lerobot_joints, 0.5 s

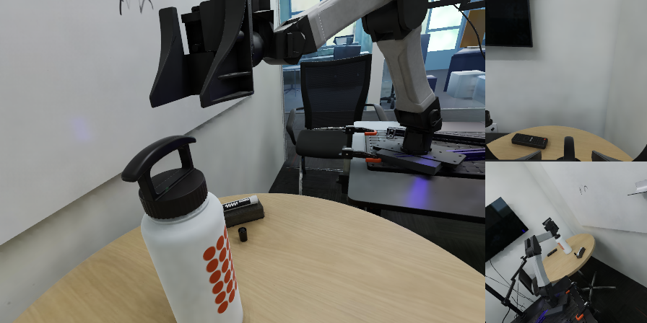R joints -14 121 100 23 -43 0, 614 -28 316, 87 50 3, 50 -87 3, 60. Camera 710 212 354, -50 -75 -42, -79 60 -12
{"j1.pos": -13.5, "j2.pos": 120.7, "j3.pos": 100.1, "j4.pos": 22.8, "j5.pos": -43.3, "j6.pos": -0.2, "grip.pos": 81}

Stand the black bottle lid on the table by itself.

{"j1.pos": -10.5, "j2.pos": 130.4, "j3.pos": 108.6, "j4.pos": 21.6, "j5.pos": -39.4, "j6.pos": 0.0, "grip.pos": 81}
